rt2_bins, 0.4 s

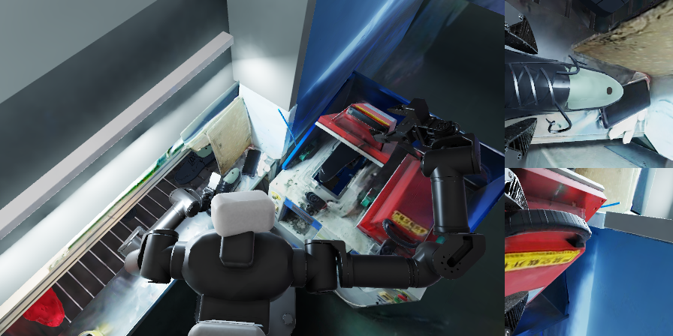R 528 -455 517, 67 46 -58, 71 -64 31, 92. L 449 134 -23, 58 -28 -76, -43 -90 0, 83. Camera -130 -47 1351, 46 3 -89, 6 -100 0

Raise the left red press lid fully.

0 140 120 141 128 132 129 0 128 128 128 128 128 128 139
